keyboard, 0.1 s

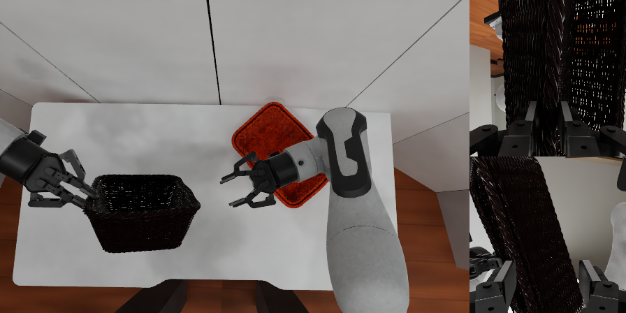R -6 792 46, -92 -5 -39, 38 11 -92, 47. L -293 672 27, 76 41 -51, 58 -8 81, 15. Camera 1101, 0 99 16, 100 0 0

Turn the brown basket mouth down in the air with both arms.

R> a1 w1 j1 x1 L> w1 k1 x15
